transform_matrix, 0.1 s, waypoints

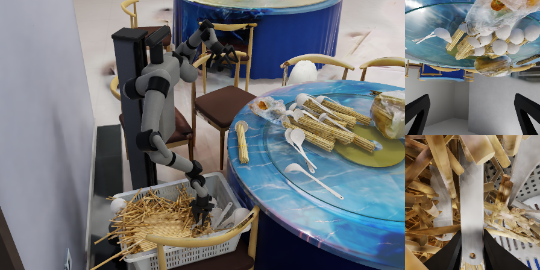R 313 -322 -208, 4 -39 -92, 100 8 2, 20. L 272 253 309, 79 -2 -61, 0 100 -3, 89. Camera 767 -1506 1136, -29 77 -56, 94 35 0
right matrix: -0.064 0.997 0.044 0.313 0.918 0.076 -0.390 -0.322 -0.392 0.015 -0.920 -0.208; gripper: 0.020
left matrix: -0.614 0.004 0.789 0.272 -0.019 1.000 -0.020 0.253 -0.789 -0.027 -0.614 0.309; gripper: 0.089

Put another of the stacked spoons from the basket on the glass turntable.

right matrix: -0.063 0.997 0.042 0.313 0.920 0.075 -0.385 -0.321 -0.387 0.014 -0.922 -0.211; gripper: 0.000
